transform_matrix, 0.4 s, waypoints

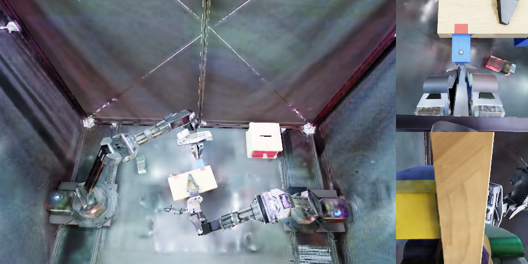R 99 40 151, 96 29 1, -1 -1 100, 15. L 192 7 146, -49 -19 -85, -34 94 -1, 4. Camera -226 22 1221, 45 -1 -89, 2 -100 2
right matrix: -0.286 -0.011 0.958 0.099 0.958 -0.006 0.286 0.040 0.002 1.000 0.012 0.151; gripper: 0.015
left matrix: -0.805 -0.339 -0.486 0.192 -0.284 0.941 -0.185 0.007 0.520 -0.011 -0.854 0.146; gripper: 0.004

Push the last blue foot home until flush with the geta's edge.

right matrix: -0.284 -0.011 0.959 0.102 0.959 -0.006 0.284 0.040 0.003 1.000 0.013 0.152; gripper: 0.000
left matrix: -0.803 -0.332 -0.495 0.174 -0.279 0.943 -0.180 0.002 0.526 -0.006 -0.850 0.146
